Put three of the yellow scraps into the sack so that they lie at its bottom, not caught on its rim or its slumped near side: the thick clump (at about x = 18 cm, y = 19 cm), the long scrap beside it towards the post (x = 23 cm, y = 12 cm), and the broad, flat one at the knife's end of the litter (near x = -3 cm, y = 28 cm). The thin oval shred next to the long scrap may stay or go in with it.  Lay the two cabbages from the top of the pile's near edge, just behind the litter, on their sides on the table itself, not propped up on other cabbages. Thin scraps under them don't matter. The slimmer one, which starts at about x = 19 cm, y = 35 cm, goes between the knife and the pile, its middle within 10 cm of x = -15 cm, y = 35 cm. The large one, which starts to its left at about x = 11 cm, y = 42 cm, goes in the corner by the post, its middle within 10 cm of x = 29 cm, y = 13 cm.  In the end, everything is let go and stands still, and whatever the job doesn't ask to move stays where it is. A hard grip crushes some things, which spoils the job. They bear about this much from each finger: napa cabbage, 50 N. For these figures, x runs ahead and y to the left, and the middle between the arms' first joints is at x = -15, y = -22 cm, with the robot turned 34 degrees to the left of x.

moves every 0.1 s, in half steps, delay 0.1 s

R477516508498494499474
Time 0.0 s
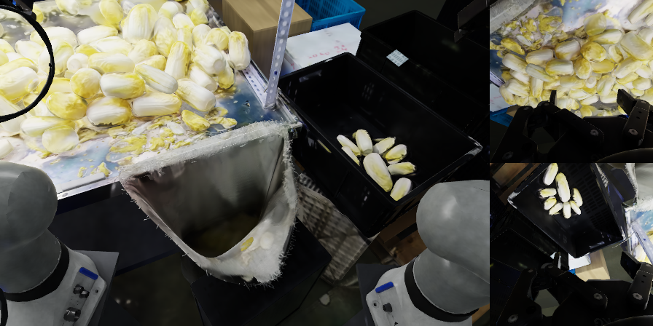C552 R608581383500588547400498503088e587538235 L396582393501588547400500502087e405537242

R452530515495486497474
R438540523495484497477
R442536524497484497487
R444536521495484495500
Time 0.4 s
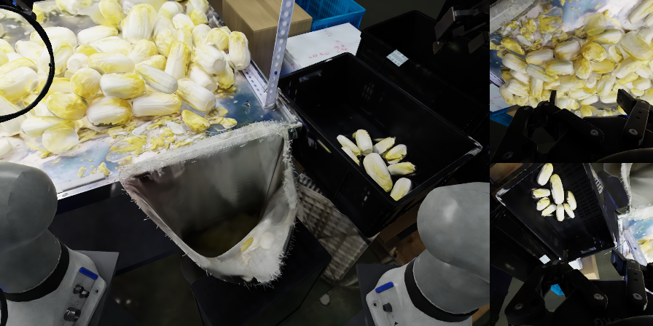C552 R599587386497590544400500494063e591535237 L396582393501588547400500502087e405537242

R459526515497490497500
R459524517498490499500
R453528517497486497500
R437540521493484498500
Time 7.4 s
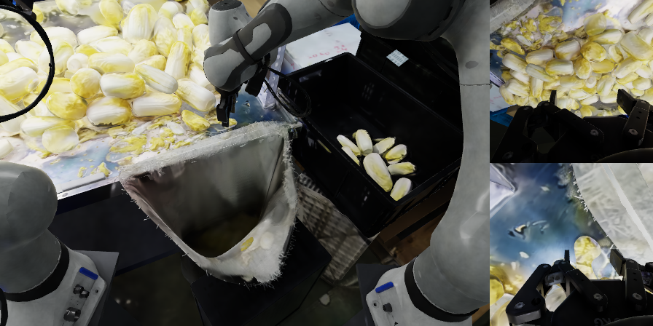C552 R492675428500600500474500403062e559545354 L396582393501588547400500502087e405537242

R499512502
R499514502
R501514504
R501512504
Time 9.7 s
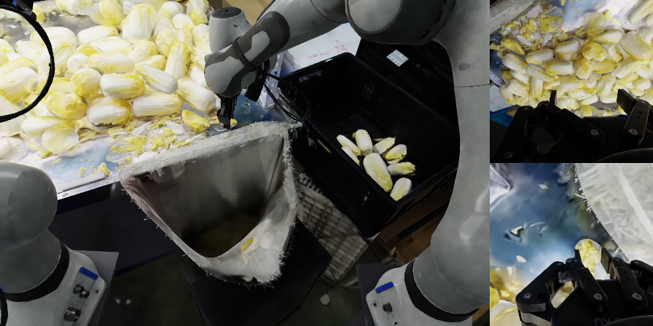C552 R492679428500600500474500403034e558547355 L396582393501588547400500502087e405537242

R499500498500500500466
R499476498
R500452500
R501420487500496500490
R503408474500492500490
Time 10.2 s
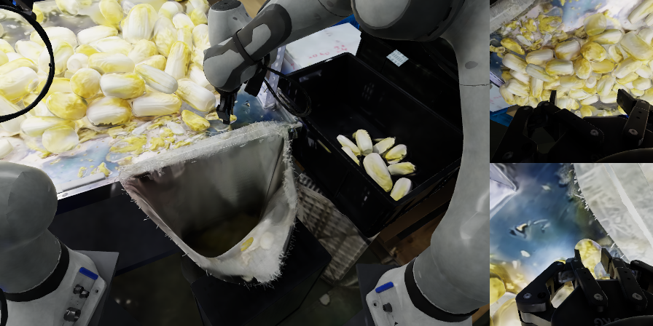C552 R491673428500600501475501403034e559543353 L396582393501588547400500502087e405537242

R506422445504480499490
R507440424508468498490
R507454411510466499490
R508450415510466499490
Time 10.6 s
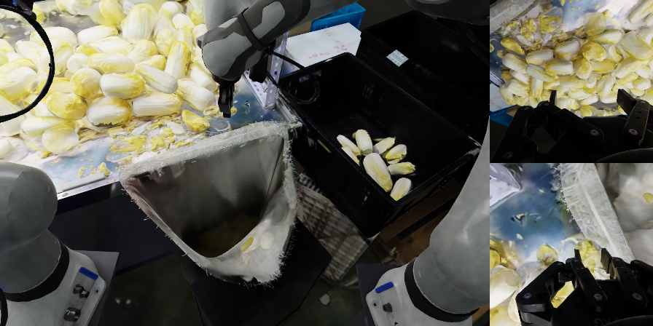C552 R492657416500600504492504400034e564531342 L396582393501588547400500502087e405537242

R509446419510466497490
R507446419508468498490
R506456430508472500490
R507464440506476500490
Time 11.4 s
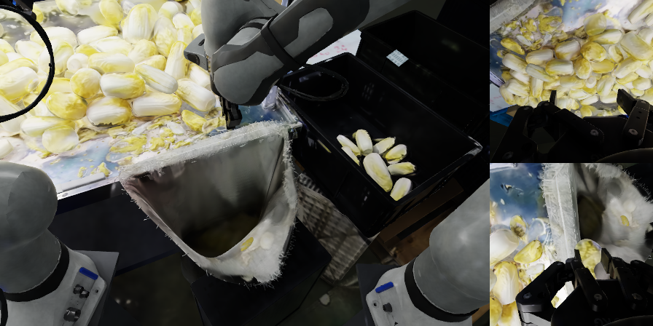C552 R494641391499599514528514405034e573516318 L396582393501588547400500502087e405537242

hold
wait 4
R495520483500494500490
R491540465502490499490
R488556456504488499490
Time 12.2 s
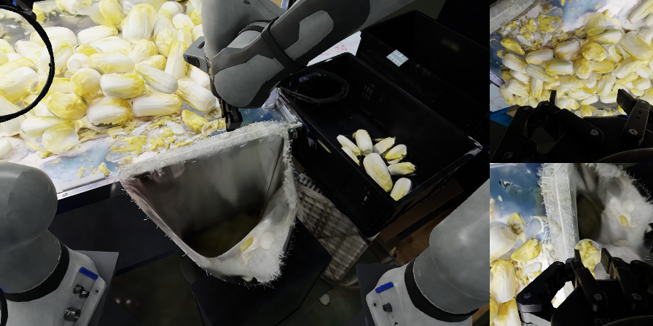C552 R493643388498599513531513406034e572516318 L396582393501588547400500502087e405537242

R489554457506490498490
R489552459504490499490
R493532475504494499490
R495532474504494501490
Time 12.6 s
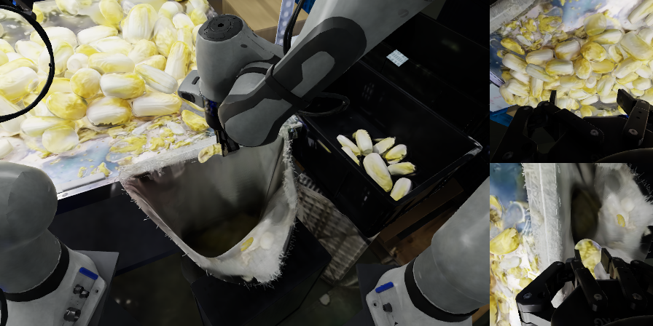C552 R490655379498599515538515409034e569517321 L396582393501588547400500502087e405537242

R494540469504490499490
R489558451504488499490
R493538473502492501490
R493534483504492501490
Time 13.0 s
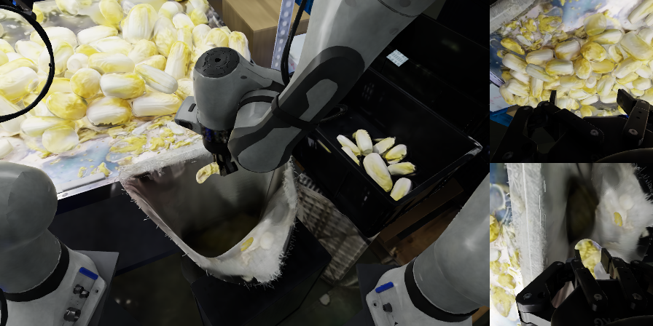C552 R489663371497599517545516412034e565520324 L396582393501588547400500502087e405537242

R493544475504490499490
R489564457504488499490
R492540477504492501490
R494536493504496501490
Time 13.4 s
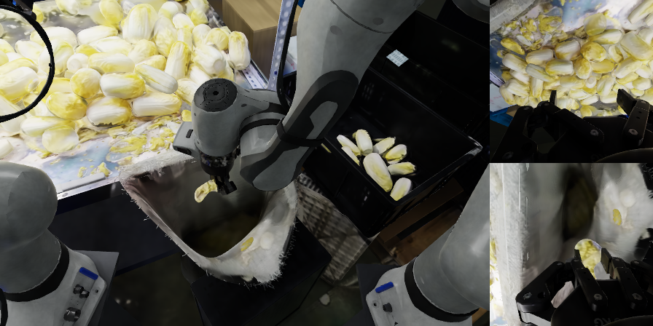C552 R487673365496598518552518416034e560524328 L396582393501588547400500502087e405537242

R492550492504496499490
R488576478502494499490
R491548490
R495540505
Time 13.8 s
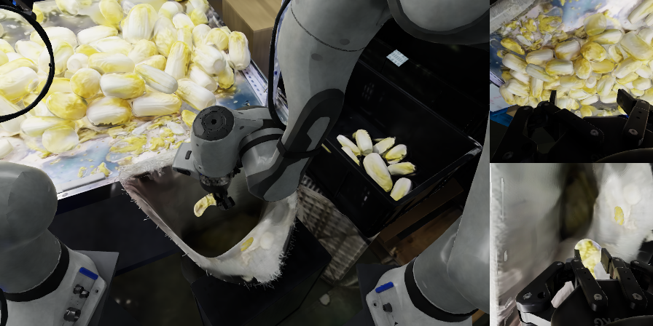C552 R485684361495598519555518418034e552530332 L396582393501588547400500502087e405537242

R496548509
R492576502
R493552504
R493540512
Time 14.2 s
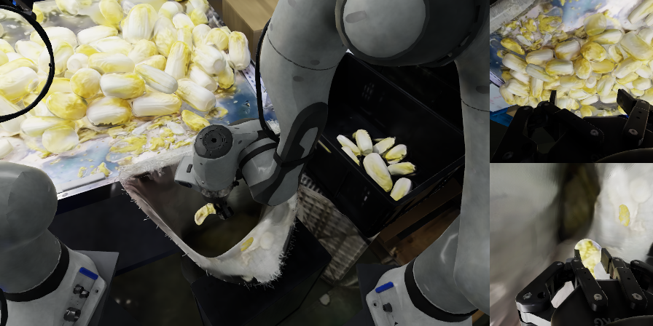C552 R485696362495598519555519418034e544538335 L396582393501588547400500502087e405537242

R495548514
R495576512
R494552508
R493540512
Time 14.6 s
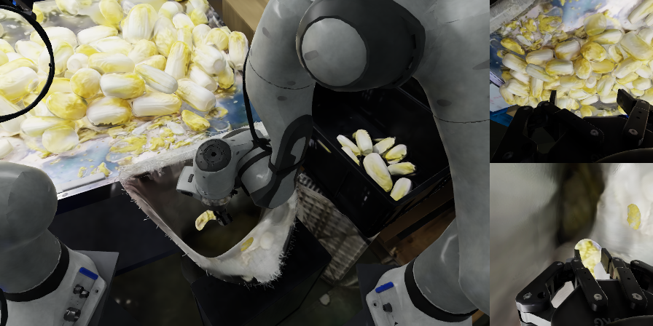C552 R484707364495598519555519418034e537548338 L396582393501588547400500502087e405537242

R495546514
R495574512
R494554508
R493542512
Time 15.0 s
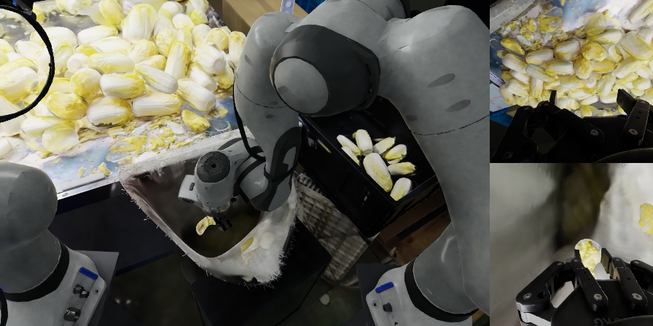C552 R483719365495598519554519418034e531558339 L396582393501588547400500502087e405537242

R495546514
R495574514
R494552508
R491542513
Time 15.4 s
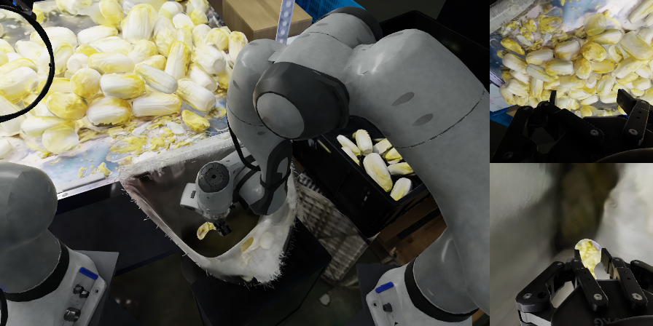C552 R483730367495598519554519418034e527569341 L396582393501588547400500502087e405537242

R493546514
R496574516
R496552509
R491540515
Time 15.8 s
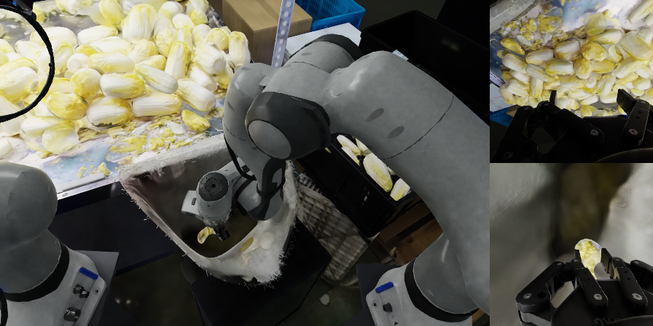C552 R482742369495598519554519418034e525580342 L396582393501588547400500502087e405537242

R492544517
R494566516
R493572514
R489564520
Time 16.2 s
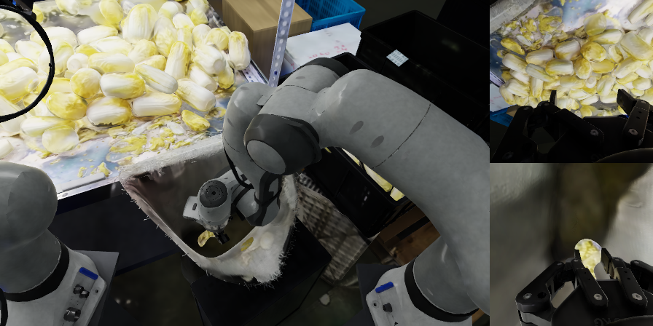C552 R481753371495598520554519418034e525591343 L396582393501588547400500502087e405537242

R490556517
R492562510
R491558513
R491550513
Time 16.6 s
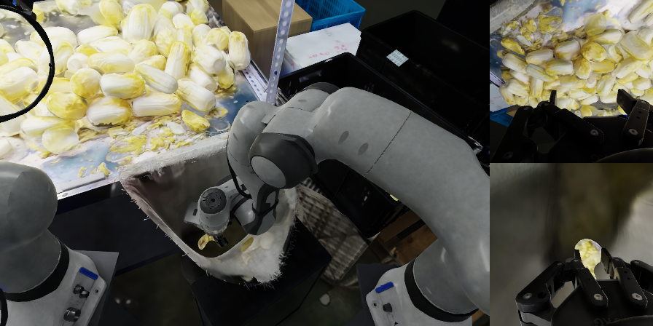C552 R479767374495598520554519418034e528605346 L396582393501588547400500502087e405537242

R494540510
R496530507
R495526505
R495522503
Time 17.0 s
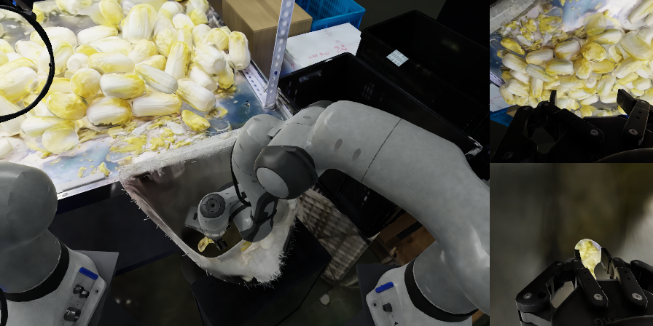C552 R479773375495598520554519418034e531614346 L396582393501588547400500502087e405537242

R497518505
R497512505
R499512504
R497512505
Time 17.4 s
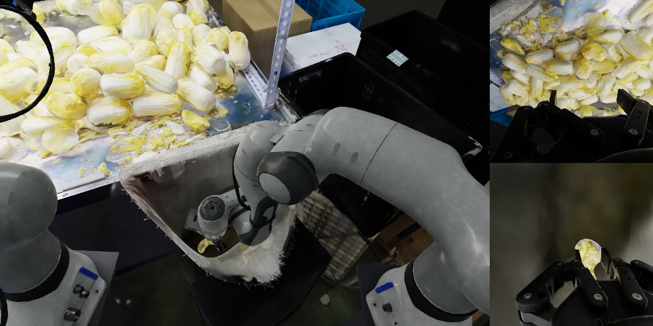C552 R478777376495598520554519418034e532618346 L396582393501588547400500502087e405537242

R499514502
R499512502
R499506502500498500516
R499500502502498499516
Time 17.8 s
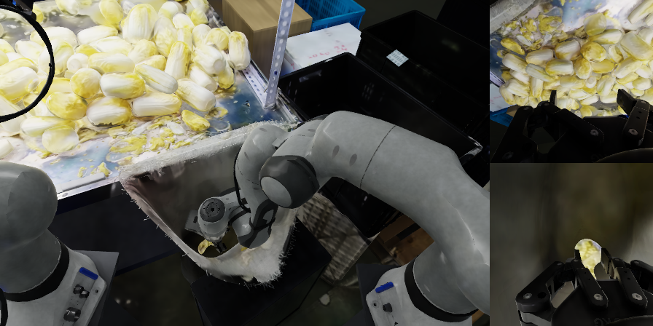C552 R478779376495598520554519418034e533621346 L396582393501588547400500502087e405537242

R501498502501498498516
R500498500501500498510
hold
hold
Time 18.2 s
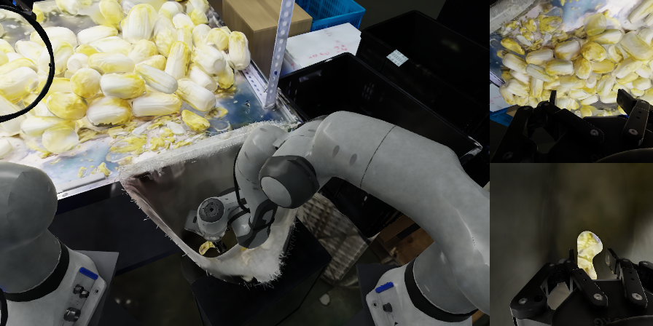C552 R478779376495598520555519419050e533621346 L396582393501588547400500502087e405537242

hold
hold
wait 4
R501476498
R503450495
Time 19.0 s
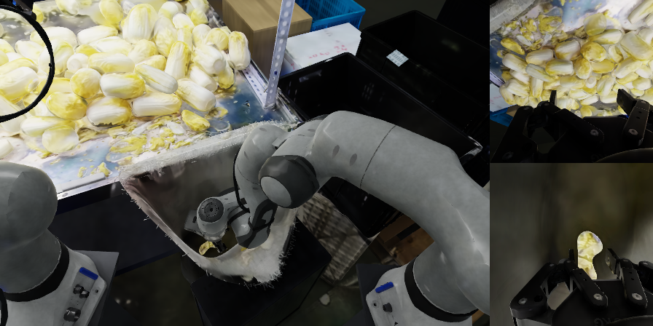C552 R478779376496598520555519419050e533619346 L396582393501588547400500502087e405537242

R506418492
R511406489
R516402481500498500500
R515398477
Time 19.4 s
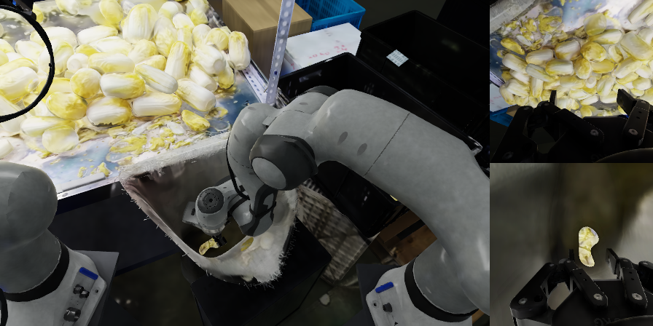C552 R479760374495598520555520419050e527599345 L396582393501588547400500502087e405537242

R514394474
R514394474
R514394476
R513394480
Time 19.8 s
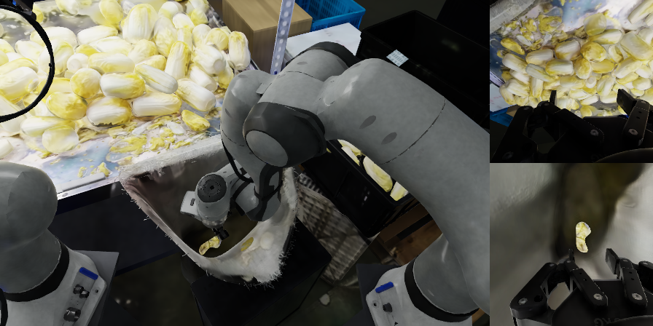C552 R481740370495598521555520419050e525579341 L396582393501588547400500502087e405537242

R513394480
R511394480
R511394480498502501500
R512394482
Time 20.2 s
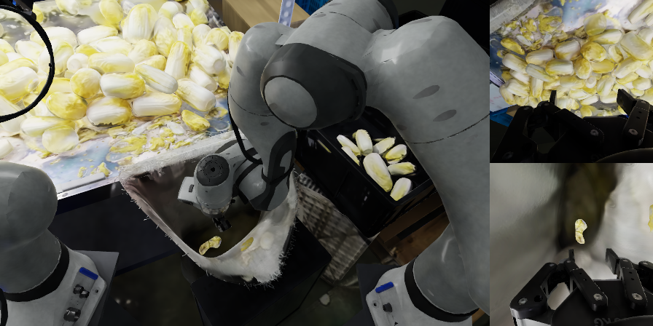C552 R482717367495598521555520419050e531557338 L396582393501588547400500502087e405537242

R512394482494506502500
R508394483492514502500
R503392489491514505500
R498392494491514505500
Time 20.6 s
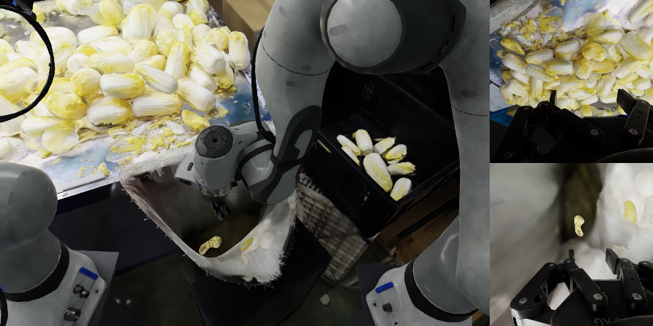C552 R484695364493598518548519414050e545538336 L396582393501588547400500502087e405537242

R486396508491516505537
R476400519490516503537
R459408532489516505536
R452416538489516505525
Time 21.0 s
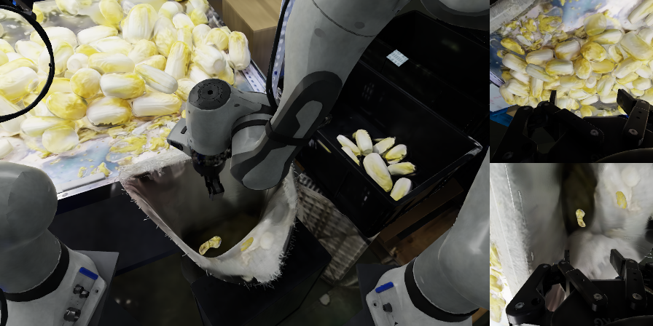C552 R480673367492599513535515408067e558527332 L396582393501588547400500502087e405537242

R447442541491512505516
R448464537492510502506
R446474537493510504500
R465484526495506503500
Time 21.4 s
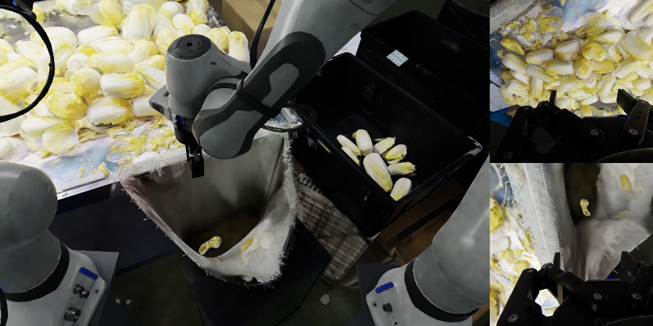C552 R470661375490599509525511404087e561526332 L396582393501588547400500502087e405537242

R464492526497506503500
R450498530495508503500
R431496545493510504500
R461500531496506501500
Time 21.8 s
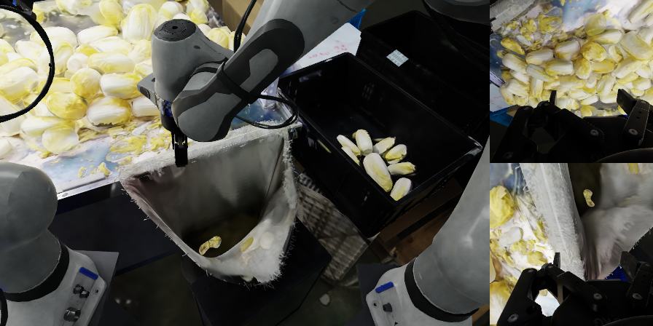C552 R461659381487599506518508402087e559529337 L396582393501588547400500502087e405537242

R461502525498504501500
R452504529497506503500
R434506547495510503500
R459508534496506501500
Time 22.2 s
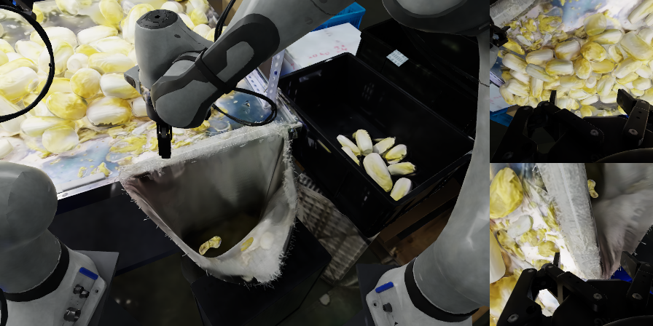C552 R451659387486599504513506401087e554536341 L396582393501588547400500502087e405537242

R460504527498504501500
R450500530497508503500
R439506543495510503500
R459510532497504503500
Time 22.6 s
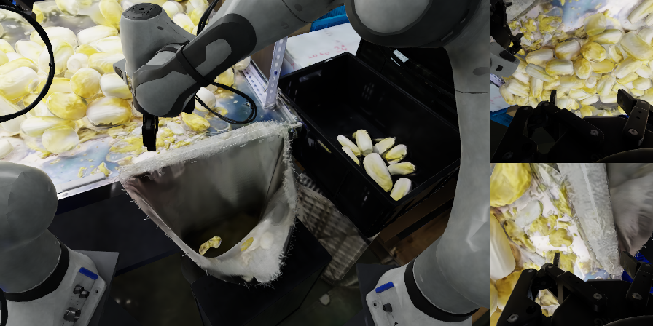C552 R442660393485599502507504400087e549543345 L396582393501588547400500502087e405537242

R469502523498504501500
R472498520498504501500
R469502523496504501500
R474506519
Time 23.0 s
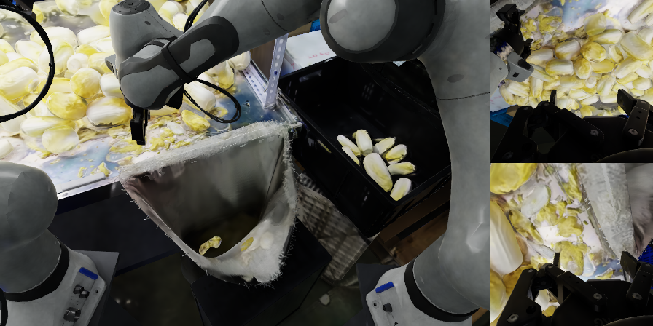C552 R435661398484599501503502400087e544550348 L396582393501588547400500502087e405537242

R481502515499502502500
R483498513
R484502510
R487504512498502501500
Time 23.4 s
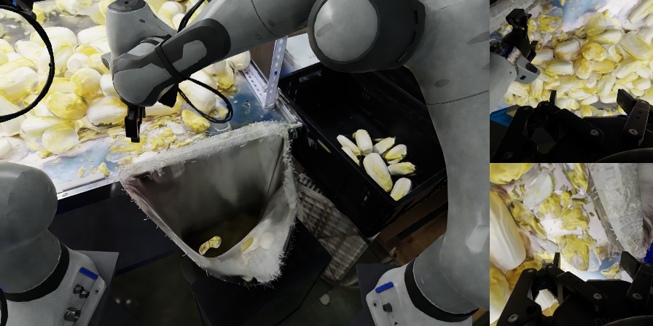C552 R432662400483599500502501400087e542555349 L396582393501588547400500502087e405537242

R487502512
R487500514498502501500
R490500509
R495500505
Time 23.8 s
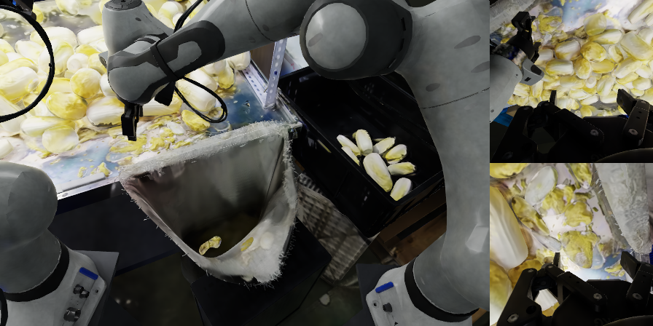C552 R429662402483599500500500400087e540558350 L396582393501588547400500502087e405537242

hold
hold
hold
hold
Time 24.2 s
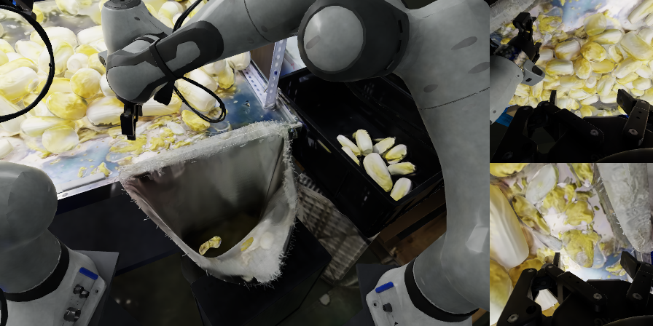C552 R429662402483599500501500400087e540559350 L396582393501588547400500502087e405537242

hold
R499522502500510494500
R500542506501520487500
R493556506501514489500
R491548505501506496500
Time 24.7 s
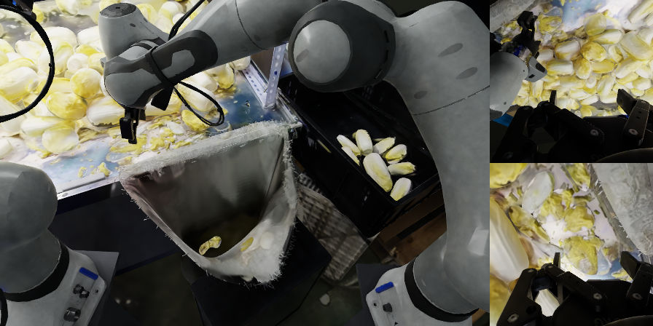C552 R429669402489599500492500400087e537563349 L396582393501588547400500502087e405537242

R498536507
R498520507502502499500
R496518501
R496518501
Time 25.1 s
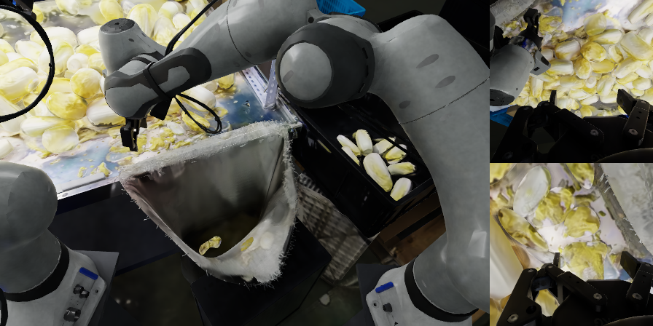C552 R428675403489599500491499400087e534568349 L396582393501588547400500502087e405537242

R497520503
R497516505
R497512503
R496512501
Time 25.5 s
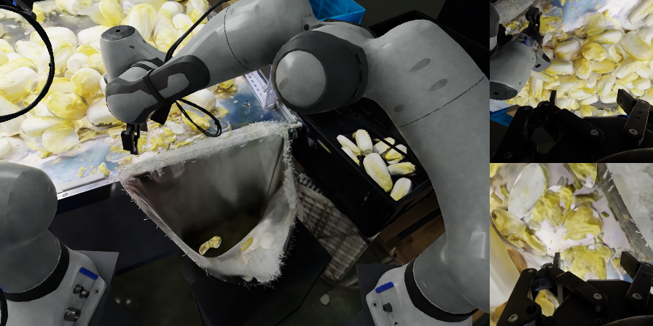C552 R428678403489599500490499400087e533571349 L396582393501588547400500502087e405537242

R496514501
R499512502
R499506502502502499460
R499500502502500499460
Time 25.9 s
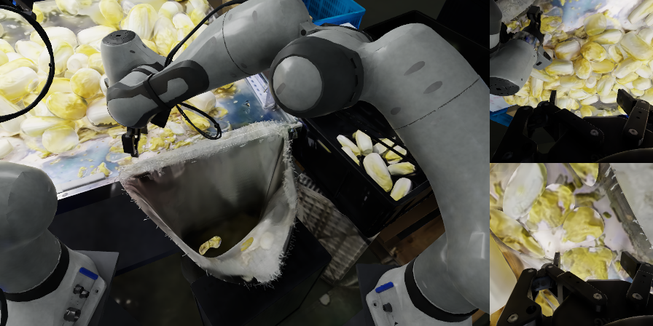C552 R428681403489599501490499400086e533573349 L396582393501588547400500502087e405537242

R499500502502500499460
R501500502500500500460
R500502500500500500460
R499504498500500500460
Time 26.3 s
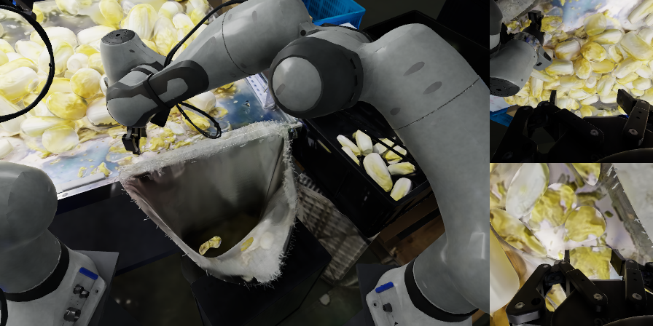C552 R428680404489599501490500400062e533573349 L396582393501588547400500502087e405537242

R499504498500500500460
R499502498500500500460
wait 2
R501476498
R501448498
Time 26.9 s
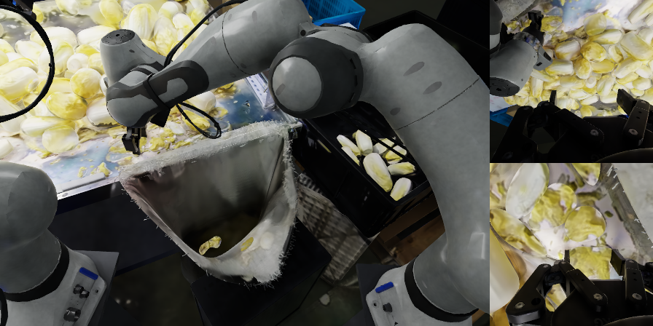C552 R428680404489599501490500400062e533572349 L396582393501588547400500502087e405537242

R505420497
R511414495
R511442493
R507466494
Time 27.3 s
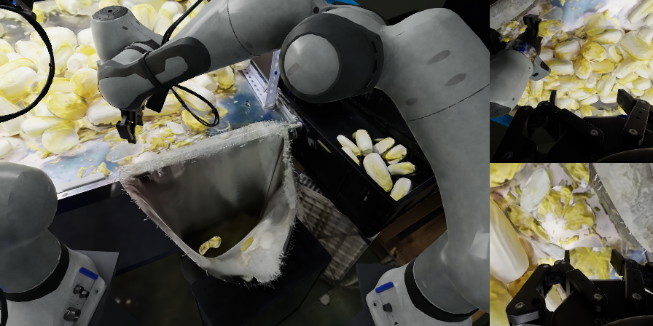C552 R428666403490599501490500400062e535564348 L396582393501588547400500502087e405537242

R503486497
R502492499
R502494499
R500494500
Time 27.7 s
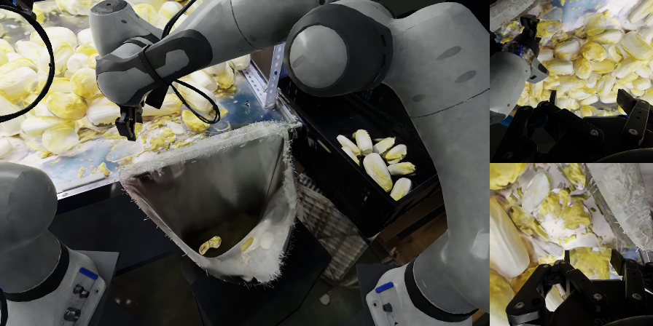C552 R429664402490599501490500400062e536561347 L396582393501588547400500502087e405537242

R501494502
R501496502
hold
hold
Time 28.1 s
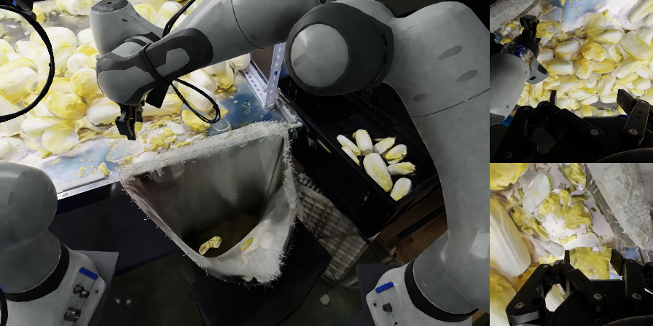C552 R429663402489599501490500401062e536561347 L396582393501588547400500502087e405537242

hold
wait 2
R525498485501494498490
R548496469505486497490
R562492461508482498490
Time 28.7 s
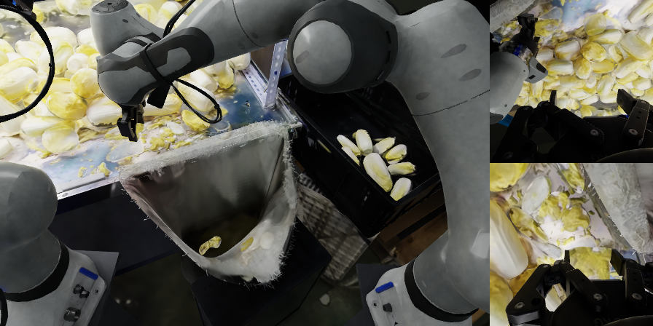C552 R432663400491600501494501400062e538558347 L396582393501588547400500502087e405537242

R561494459508482498490
R560498461508482498490
R538498473506488498490
R540496473504488499490
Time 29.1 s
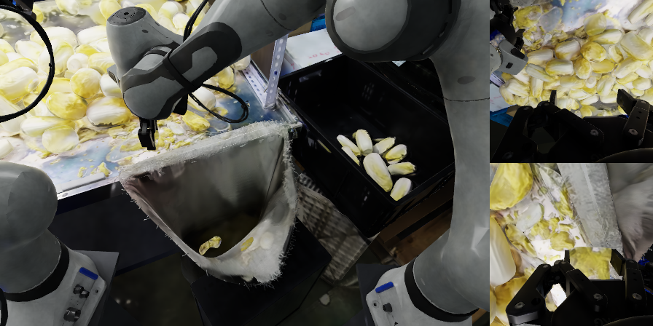C552 R444662392492600505507506400062e545544343 L396582393501588547400500502087e405537242

R548496469505484497490
R561496459508482498490
R542494470506488500490
R540496473506488498490
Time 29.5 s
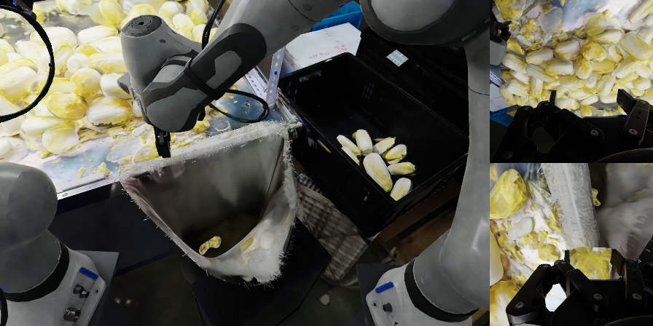C552 R454661385493599508518509402062e551536339 L396582393501588547400500502087e405537242

R546498471505484497490
R559496457508482498490
R542494470506488500490
R540504473506488498490
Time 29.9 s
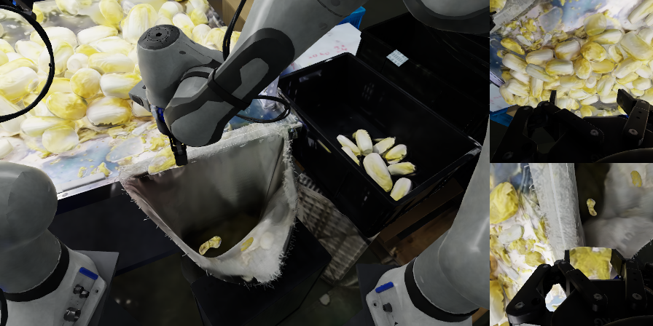C552 R464660379494599512529513405062e556529334 L396582393501588547400500502087e405537242

R544512470505482497490
R557514458508478498490
R538504473506486500490
R531518477506490498490
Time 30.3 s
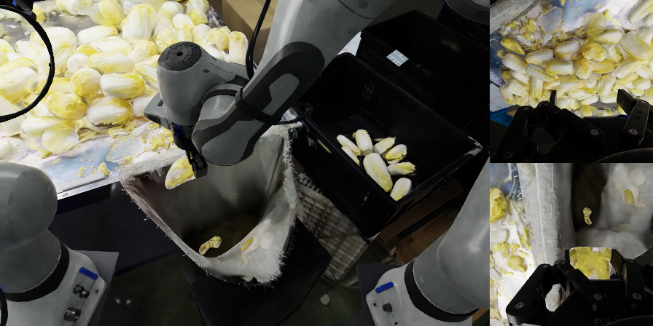C552 R473662372495599515540516410062e559524329 L396582393501588547400500502087e405537242

R533534475505490497490
R544548461506488498490
R527528476504492501490
R518534489504492501490
